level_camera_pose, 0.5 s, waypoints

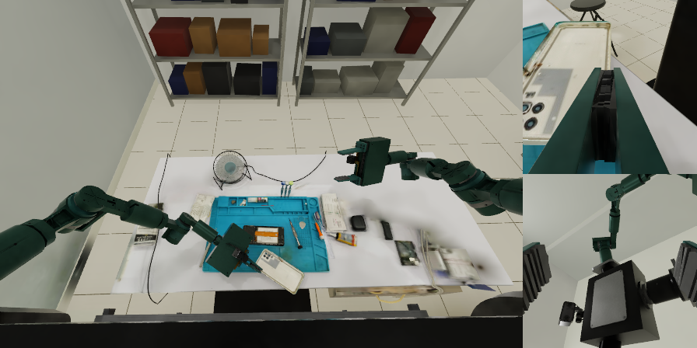R 246 544 392, -93 -20 -30, 1 83 -56, 80. L -17 799 140, 79 41 -46, -53 7 -85, 1. Base. Camera 847, 0 83 56, 100 1 0
R562636348407480470501583444080 L496700285579541454447507415001 B500500500

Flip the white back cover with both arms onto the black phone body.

L497690278585538465463497407000
